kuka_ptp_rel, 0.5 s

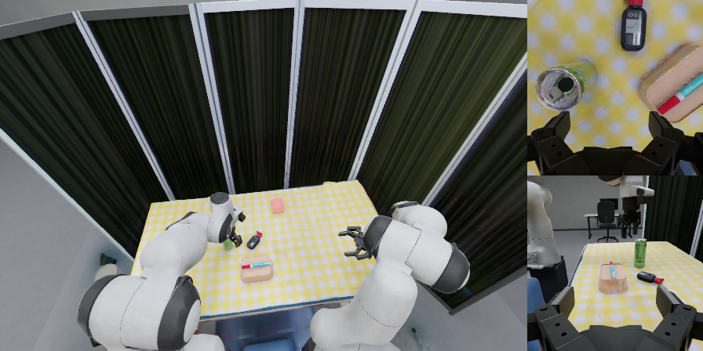R joints -32 21 -16 -125 48 71 157, 363 -360 222, 3 99 -17, 100 -3 -1, 85. L joints 1 -5 -15 -144 0 139 -19, 445 148 177, 1 2 -100, -64 -77 -2, 85. Camera -71 -7 1138, 70 -2 -72, -7 -100 -3

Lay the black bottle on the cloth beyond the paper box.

R: GRIP(84.9)
L: PTP_REL {A1 0.79, A2 -7.91, A3 4.21, A4 -5.22, A5 -0.55, A6 -2.94, A7 5.53}
L: GRIP(84.7)
